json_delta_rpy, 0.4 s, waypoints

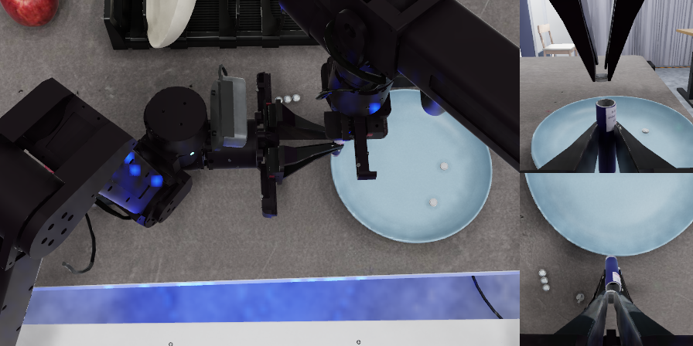R 279 -86 139, -1 -1 -100, -100 -3 1, 7. L 276 -79 89, 3 -100 0, -100 -3 0, 12. Camera 2 23 845, 30 -2 -95, -1 -100 2

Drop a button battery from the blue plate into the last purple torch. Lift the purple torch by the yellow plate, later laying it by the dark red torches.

{"right": {"position": {"x": -2.0, "y": 2.1, "z": -9.4}, "rotation": {"roll": 0.9, "pitch": 0.3, "yaw": 0.4}, "grip": 0.04}, "left": {"position": {"x": 0.6, "y": -0.1, "z": 0.6}, "rotation": {"roll": -0.2, "pitch": 0.6, "yaw": 0.2}, "grip": 0.00}}
